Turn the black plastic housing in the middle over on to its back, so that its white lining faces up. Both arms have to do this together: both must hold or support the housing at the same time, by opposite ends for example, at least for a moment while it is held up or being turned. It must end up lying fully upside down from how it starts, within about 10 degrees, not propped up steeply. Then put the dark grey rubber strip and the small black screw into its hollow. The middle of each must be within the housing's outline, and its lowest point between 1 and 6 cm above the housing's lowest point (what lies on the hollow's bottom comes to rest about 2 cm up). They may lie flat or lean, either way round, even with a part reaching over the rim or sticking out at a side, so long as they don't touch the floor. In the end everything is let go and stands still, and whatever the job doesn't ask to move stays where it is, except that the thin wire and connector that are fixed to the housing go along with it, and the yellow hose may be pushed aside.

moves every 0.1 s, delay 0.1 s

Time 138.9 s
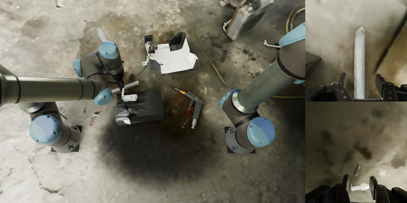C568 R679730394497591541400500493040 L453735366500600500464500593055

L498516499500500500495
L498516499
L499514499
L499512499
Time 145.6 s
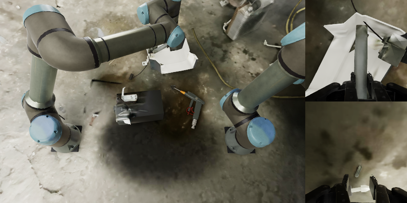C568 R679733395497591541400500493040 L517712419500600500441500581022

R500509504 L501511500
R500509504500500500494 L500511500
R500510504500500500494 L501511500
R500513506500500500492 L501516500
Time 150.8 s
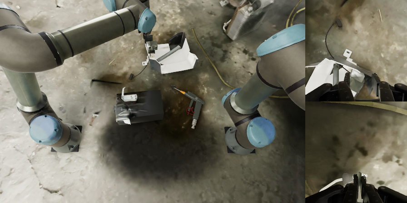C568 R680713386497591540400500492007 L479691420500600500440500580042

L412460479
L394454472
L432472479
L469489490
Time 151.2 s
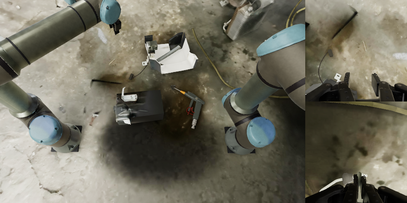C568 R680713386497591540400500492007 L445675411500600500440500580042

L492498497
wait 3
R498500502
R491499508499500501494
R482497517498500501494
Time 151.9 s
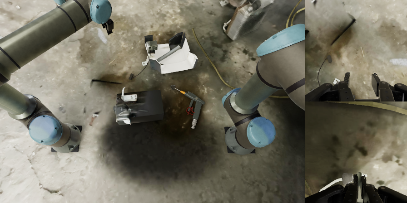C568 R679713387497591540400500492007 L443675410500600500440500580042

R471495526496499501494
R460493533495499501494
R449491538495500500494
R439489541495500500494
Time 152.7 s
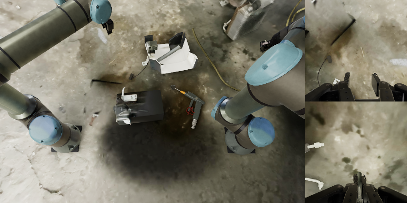C568 R637706412496595530400499492007 L443675410500600500440500580042

R399480527499502497494
R396478521501502498494
R395478513502501498494
R396477505504502499494
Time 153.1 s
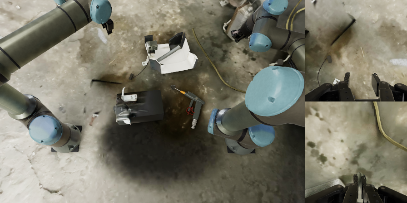C568 R604699419499595530400501494007 L443675410500600500440500580042

R400477497505502499494
R407478491505502500494
R416479487505501501494
R428482485505501501494
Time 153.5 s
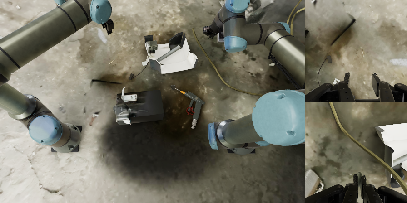C568 R565690417500593536400502497007 L443675410500600500440500580042

R441486484504501501494
R457489487503501501494
R474493491
R489497496
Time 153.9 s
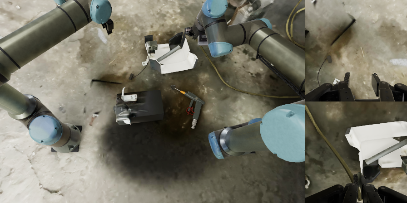C568 R547686411499592540400500498007 L443675410500600500440500580042

R498499499
hold
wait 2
R488515503
R460548506
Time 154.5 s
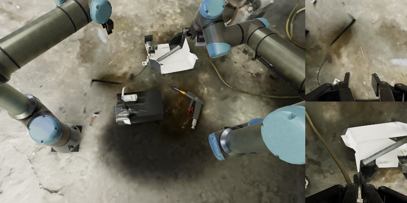C568 R546686411499592540400500498007 L443675410500600500440500580042

R435581503
R439578497
R467544496
R491513498
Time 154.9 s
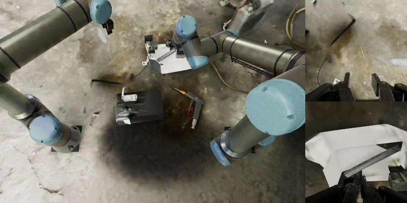C568 R527710411499592540400500498007 L443675410500600500440500580042

hold
hold
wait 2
R500506500
R500511501
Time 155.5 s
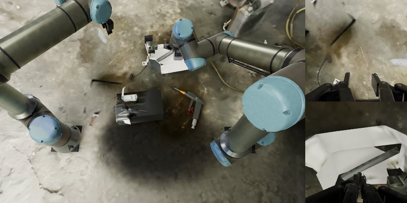C568 R527711411499592540400500498007 L443675410500600500440500580042

R500516500
R500517500
R500517500
R500517500
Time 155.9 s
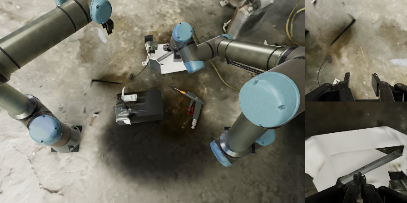C568 R527716411499592540400500498007 L443675410500600500440500580042

R500516500
R500517500
R500517500
R500517500
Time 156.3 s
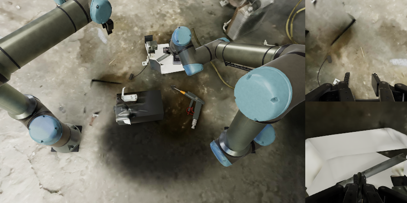C568 R527722411499592540400500498007 L443675410500600500440500580042

R500517500
R500517500500499500494
R501517500
R501517500
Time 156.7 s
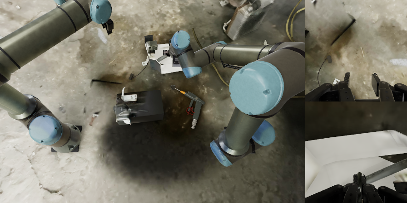C568 R527728411499591540400500497007 L443675410500600500440500580042

R500517500
R500517499
R500515499
R500513499
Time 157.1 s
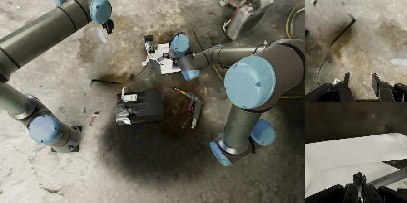C568 R527733411499591540400500497007 L443675410500600500440500580042

R499510500
R499508500
R500505500500500500517
R500504499500500500517
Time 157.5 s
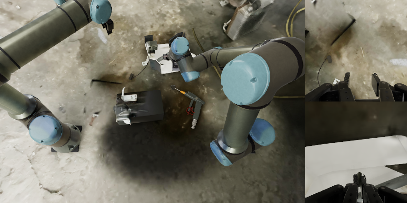C568 R527736411499591540400500497007 L443675410500600500440500580042

R500502499500500500517
R500502499500500500506
hold
hold
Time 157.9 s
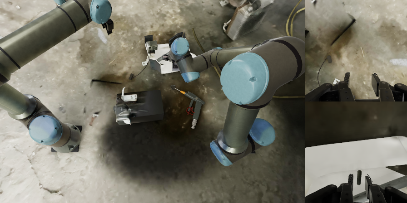C568 R527736411499591541400500497024 L443675410500600500440500580042

R499498500
R499494500
R500489500
R500485501
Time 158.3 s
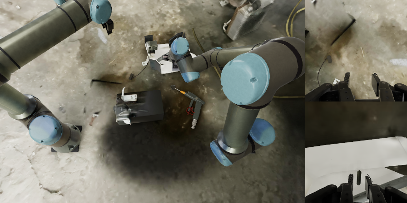C568 R527735411499592540400500497024 L443675410500600500440500580042

R500484501
R500484501
R500484501
R500483501
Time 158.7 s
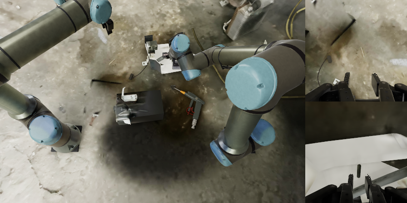C568 R527730411499592540400500497024 L443675410500600500440500580042

R500483501
R500484501
R500484501
R500484501
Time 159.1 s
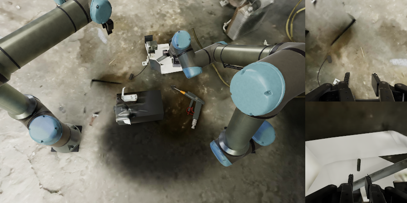C568 R527725411499592540400500497024 L443675410500600500440500580042

R500483501
R500484501
R500483501
R500484500
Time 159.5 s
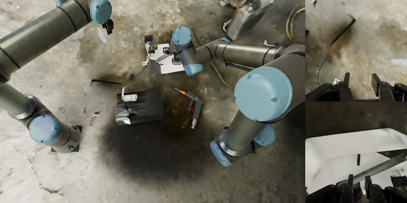C568 R527719411499592540400500497024 L443675410500600500440500580042

R500483501
R500484501
R500483501
R500484500
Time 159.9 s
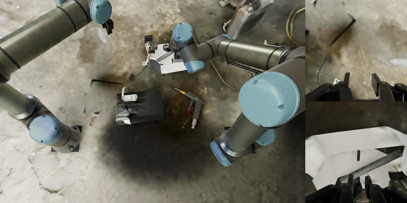C568 R527714411499592540400500497024 L443675410500600500440500580042

R500489501
R500494501
hold
hold
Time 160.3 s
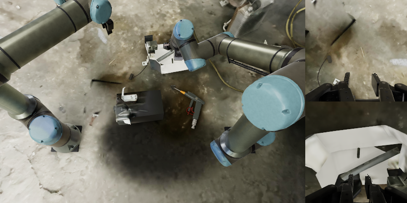C568 R527711411499591540400500497024 L443675410500600500440500580042

hold
hold
hold
hold
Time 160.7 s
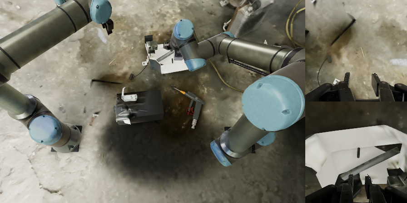C568 R527711411499591540400500497024 L443675410500600500440500580042

hold
hold
hold
hold
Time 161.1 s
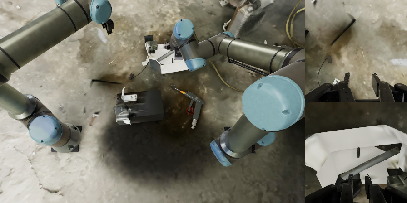C568 R527711411499591541400500497024 L443675410500600500440500580042

hold
hold
hold
hold
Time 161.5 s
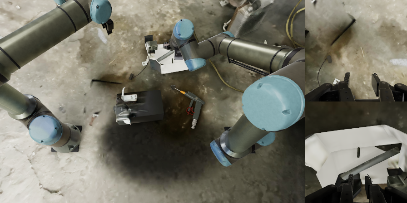C568 R527711411499591541400500497024 L443675410500600500440500580042

done
